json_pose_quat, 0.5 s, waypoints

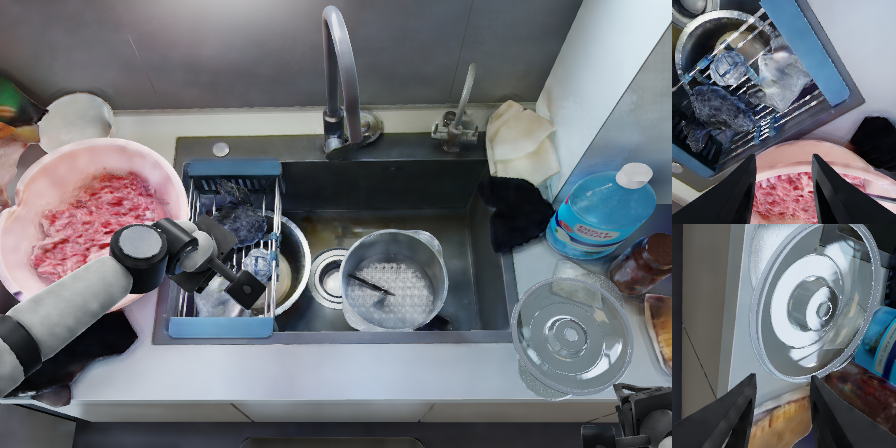R 194 -455 323, 56 13 -82, 79 19 58, 33. L 364 181 405, 7 8 -99, -81 58 -1, 35. Camera 46 -44 1287, 41 3 -91, 2 -100 -2
{"right": {"position": [0.194, -0.455, 0.323], "rotation": [0.190, 0.591, 0.747, 0.237], "gripper": 0.033}, "left": {"position": [0.364, 0.181, 0.405], "rotation": [0.049, -0.457, 0.888, 0.018], "gripper": 0.035}}

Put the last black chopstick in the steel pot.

{"right": {"gripper": 0.034}, "left": {"position": [0.304, 0.376, 0.417], "rotation": [0.049, -0.284, 0.957, -0.014]}}
